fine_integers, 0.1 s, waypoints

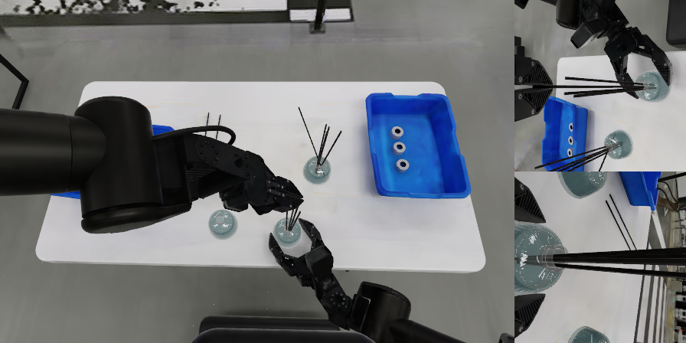R 344 -43 22, 80 44 -42, 48 -88 0, 80. L 332 -45 303, 6 -63 -77, 100 9 0, 3. Camera 151 -1 856, 39 4 -92, 3 -100 -3
34360,-4292,2157,-23639,-6007,-15162,8014,33164,-4476,30266,17294,18943,-6132,293

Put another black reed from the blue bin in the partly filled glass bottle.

34356,-4302,2175,-23624,-6120,-15143,6020,32934,-4186,29482,17365,19091,-5996,0
